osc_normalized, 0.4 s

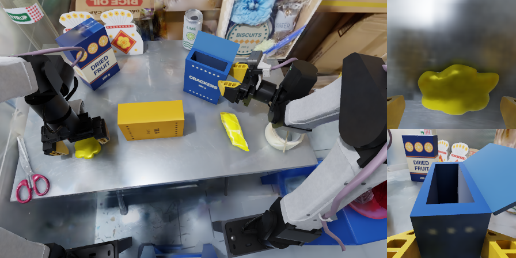R 396 -194 110, 58 81 -8, 81 -58 0, 46. L 281 205 21, -19 -3 -98, 18 -98 0, 85. Camera 59 -8 551, 40 -15 -91, -16 -98 9

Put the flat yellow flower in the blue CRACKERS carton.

[0.000, 0.000, 0.000, 0.000, 0.000, 0.000, 0.22, 0.000, 0.000, -0.048, 0.000, 0.000, 0.000, -0.84]
